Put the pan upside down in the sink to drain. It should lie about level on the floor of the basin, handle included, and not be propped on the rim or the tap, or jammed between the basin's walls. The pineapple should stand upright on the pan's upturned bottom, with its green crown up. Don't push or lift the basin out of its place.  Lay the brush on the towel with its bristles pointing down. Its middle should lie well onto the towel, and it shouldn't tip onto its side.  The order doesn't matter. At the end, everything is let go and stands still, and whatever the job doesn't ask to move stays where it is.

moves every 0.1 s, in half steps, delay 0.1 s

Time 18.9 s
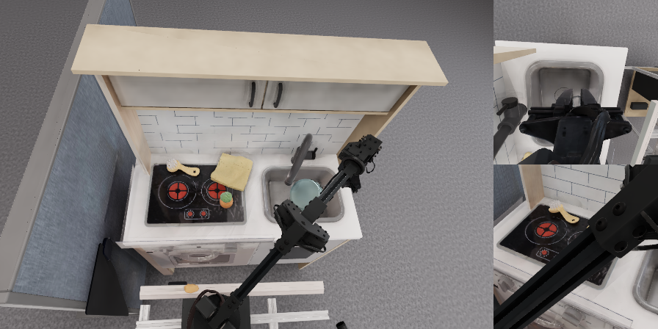C561 R584667330503600493509493401014

R471560528508504514490
R480538519506502510490
R482546508503502506490
R475558509505504507490
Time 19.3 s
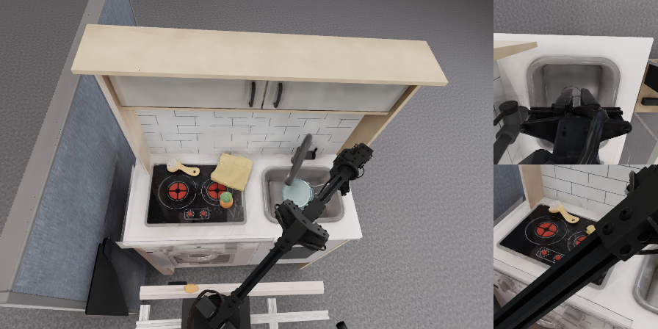C561 R581678333497600498507498400014

R471554507504504509490
R485546506502504505490
R497546501
R514550496502504508490
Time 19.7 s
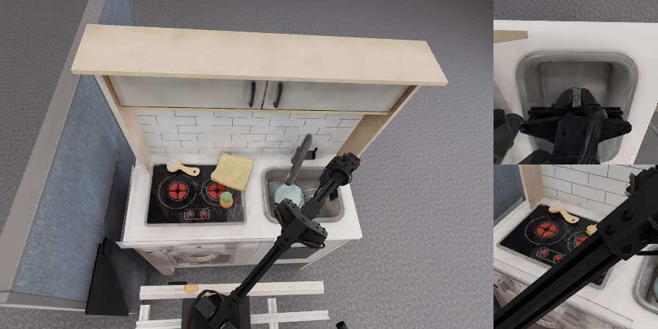C561 R578688334494600499506499400014

R522544494503504511490
R520536493501504507490
R517532494501504507490
R515532494501502507490
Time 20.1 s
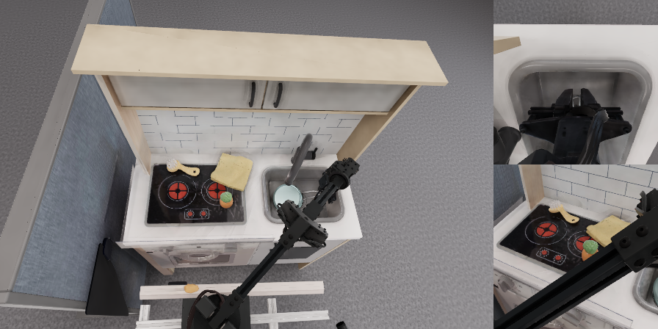C561 R579695334489599500505500400014

R512530495501502507490
R509528496501502507490
R508520498
R506518497
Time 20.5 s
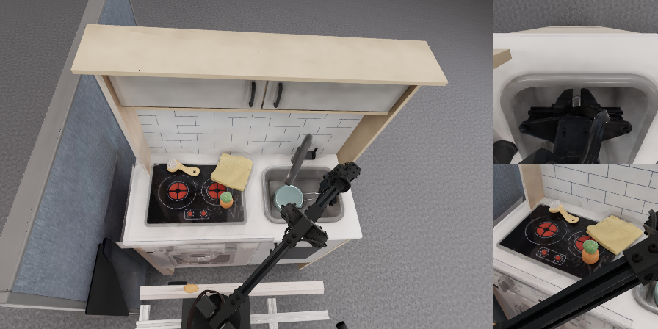C561 R581699334486599499504500400014

R505518496502500505490
R504520497502500505490
R506520497500502504490
R504516497
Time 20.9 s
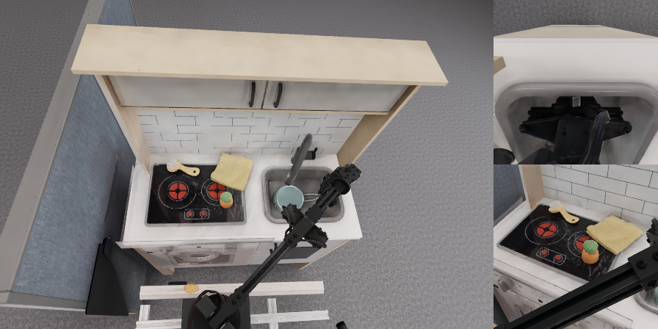C561 R581702334485599500505500400014

R504510497
R505504496
R504504497503502504516
R504504497503502504516
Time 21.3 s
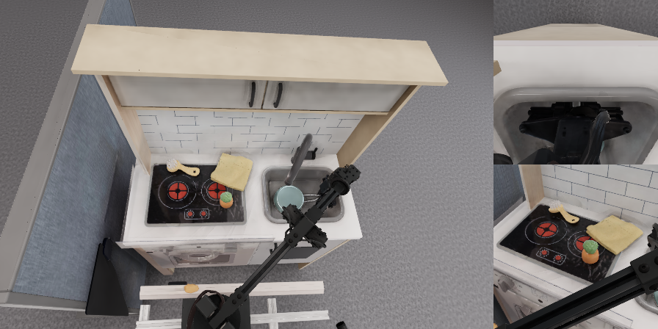C561 R581703334484599499505500400015

R502502496502502501513
hold
R502496501
hold
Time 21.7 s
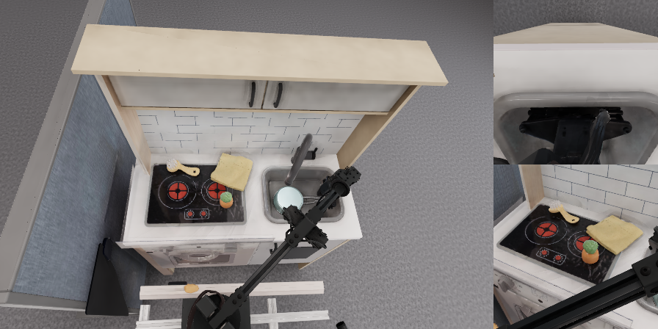C561 R582704334483599499504500400029

hold
hold
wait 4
R486458497495496502500
R473414494490494501500
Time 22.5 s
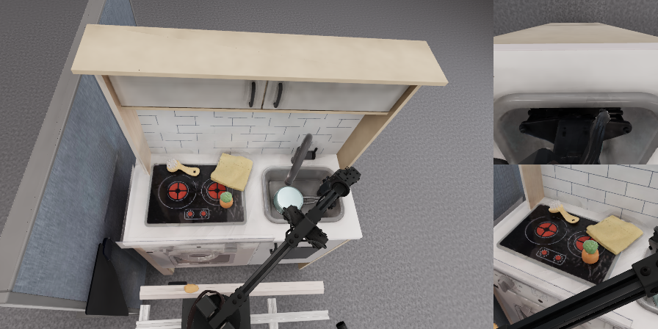C561 R580704333481598498504498400029

R465386492487496502525
R465378485487498502525
R456386480485498503514
R455388478483500502500
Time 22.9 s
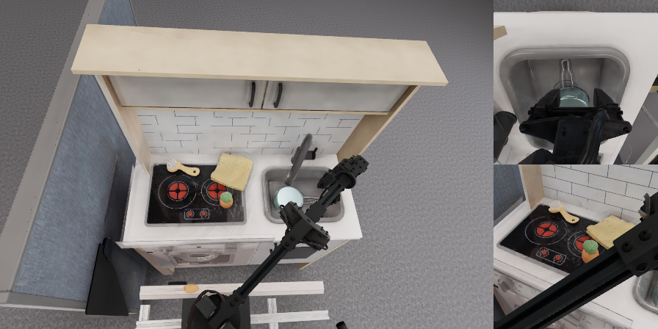C561 R574683329476597490505491401053

R452390476486500504500
R447394476488500505500
R438398475487502507500
R429400479486502508500
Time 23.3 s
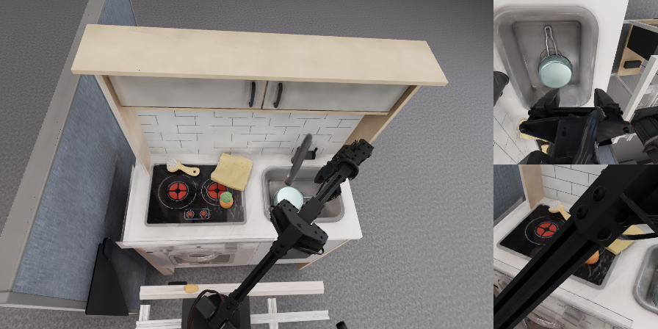C561 R566665323472594481505482402053

R418414487483500506500
R410426494483498506500
R409454507492498507500
R414480515502502505500
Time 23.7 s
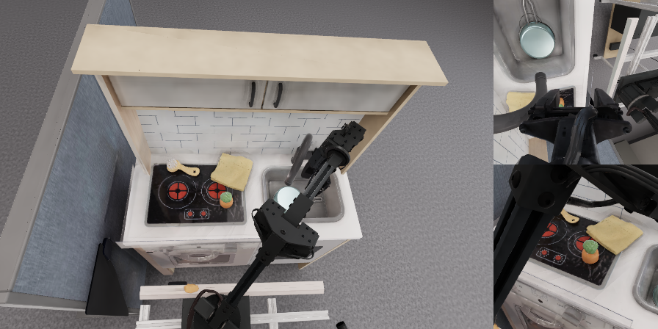C561 R549649321465589471504471404053

R435492510
R439504507506504506500
R431516510511508508500
R424520509511510508500
